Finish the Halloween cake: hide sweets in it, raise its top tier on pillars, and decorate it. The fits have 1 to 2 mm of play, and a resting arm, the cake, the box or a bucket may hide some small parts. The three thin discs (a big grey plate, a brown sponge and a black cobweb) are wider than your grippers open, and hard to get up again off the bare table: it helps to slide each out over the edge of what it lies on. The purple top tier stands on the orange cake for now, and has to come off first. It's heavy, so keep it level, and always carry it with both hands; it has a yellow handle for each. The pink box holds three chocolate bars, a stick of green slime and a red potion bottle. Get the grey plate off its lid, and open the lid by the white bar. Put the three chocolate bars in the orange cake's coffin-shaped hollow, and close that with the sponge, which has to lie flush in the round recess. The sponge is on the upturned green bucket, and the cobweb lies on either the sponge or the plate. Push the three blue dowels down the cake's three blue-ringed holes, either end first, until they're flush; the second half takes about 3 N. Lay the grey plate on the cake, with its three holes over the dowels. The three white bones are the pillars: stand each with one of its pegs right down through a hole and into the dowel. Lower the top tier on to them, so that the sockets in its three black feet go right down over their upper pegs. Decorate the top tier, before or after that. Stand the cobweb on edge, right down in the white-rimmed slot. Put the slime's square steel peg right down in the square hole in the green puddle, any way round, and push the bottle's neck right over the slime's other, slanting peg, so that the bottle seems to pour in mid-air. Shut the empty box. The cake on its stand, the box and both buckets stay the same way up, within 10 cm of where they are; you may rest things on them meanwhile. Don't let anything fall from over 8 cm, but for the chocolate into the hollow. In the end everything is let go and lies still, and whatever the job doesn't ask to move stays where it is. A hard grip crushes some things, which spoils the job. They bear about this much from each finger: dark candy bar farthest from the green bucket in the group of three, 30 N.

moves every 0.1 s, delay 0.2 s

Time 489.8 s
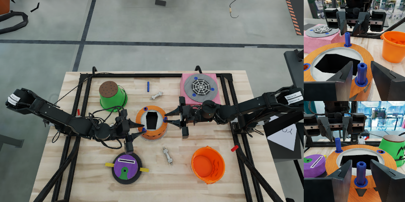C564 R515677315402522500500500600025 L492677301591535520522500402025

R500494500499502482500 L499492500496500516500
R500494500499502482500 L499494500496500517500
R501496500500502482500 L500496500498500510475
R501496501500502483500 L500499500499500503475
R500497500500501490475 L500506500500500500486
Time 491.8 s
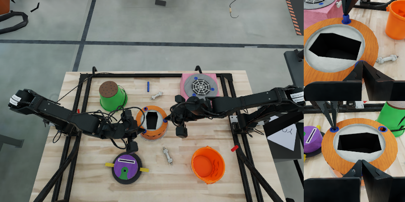C564 R516682314420559504504499600000 L491685300578560518522500402000

R501506501 L498506500
R501506500 L499506500
R501507501 L499505500
R501507500 L498506501
R500506500 L498505500
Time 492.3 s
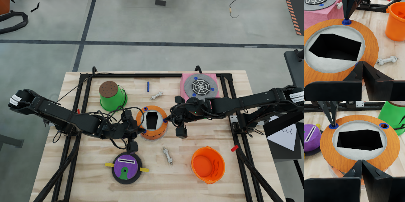C564 R516684314420559503504500600000 L491685300579559518522500402000

R501506500 L498506501
R501506500 L498506500
R501508501 L498506500
R501508501 L499505500
R502507500 L499505500
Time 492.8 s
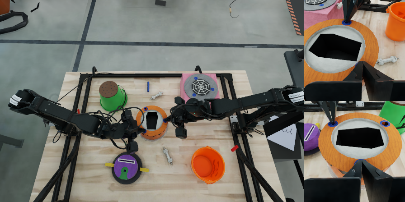C564 R516685315419558503504500600000 L491685301579559518522500403000

R502506501 L498506500
R502505501 L498505500
R502505500 L498505500
R501506500 L498506500
R502506500 L499505500
R502505501 L498506500
R502506501 L498505500
R501505500 L498506500
R502505500 L499506500
R502506500 L499505501
R502507501500500497500 L498505500
R502506501 L498505500
R501505500 L499506500
R502506501 L499506501
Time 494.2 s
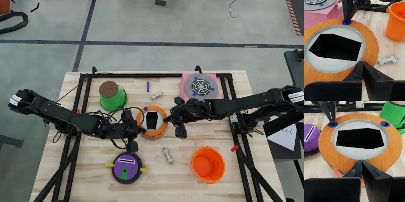C564 R516685315419558503504500600000 L491685301579559518522500403000

R502505500 L498505500
R502500500 L497500501502501502500
R503495500 L497494502503502503500
R503489500 L498488503503502503500
R503488500 L498487503503501503500
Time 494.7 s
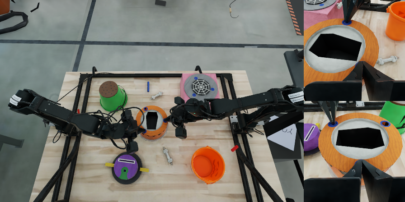C564 R516685314420560503504500600000 L490685301577561518521503402000

R501485500 L498485502503501502500
R501488500500500501500 L498488502502501502500
R506491500500500503540 L497492504504502503536
R511494501500499505540 L497495505505502503536
R512496501500499505540 L497498505505503504527
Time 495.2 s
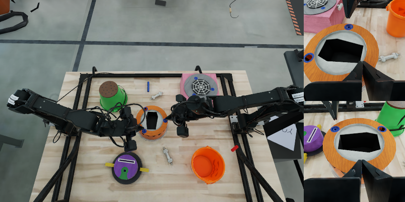C564 R518679315420559503504500600009 L490679302575564519518508402008

R510495501500500504540 L497498505505502503508
R509495500500500504537 L498497504505502503500
R509496501501500504524 L498498504504502503500
R507498500500499502508 L498498503503502502500
R506497500500499502500 L498499503503501502500
